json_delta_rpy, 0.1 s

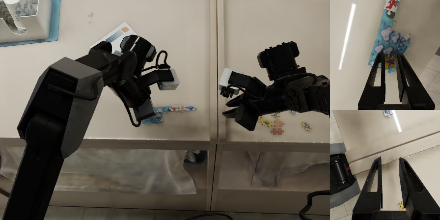R 420 -59 55, 20 61 -77, 95 -31 0, 19. L 424 129 30, 7 -19 -98, -93 -37 0, 12. Camera 18 -7 862, 44 11 -89, 7 -99 -8

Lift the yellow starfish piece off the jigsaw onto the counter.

{"right": {"grip": 0.22}, "left": {"position": {"x": -4.2, "y": 18.6, "z": -0.5}, "rotation": {"roll": -0.3, "pitch": 0.0, "yaw": 6.0}, "grip": 0.08}}
